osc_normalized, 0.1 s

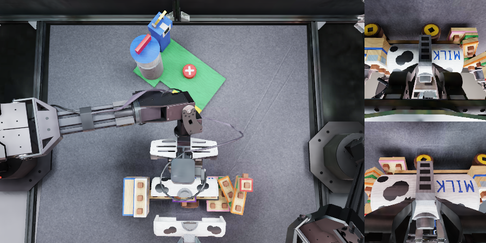R -197 -26 169, 58 -1 -81, 1 100 0, 26. L -52 -15 132, -71 1 -71, 0 -100 -1, 26. Camera 2 -9 844, 12 0 -99, 0 -100 0

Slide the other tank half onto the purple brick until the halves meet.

[0.012, 0.010, -0.009, 0.000, 0.000, 0.000, 1.00, 0.000, 0.000, 0.000, 0.000, -0.005, 0.000, 1.00]
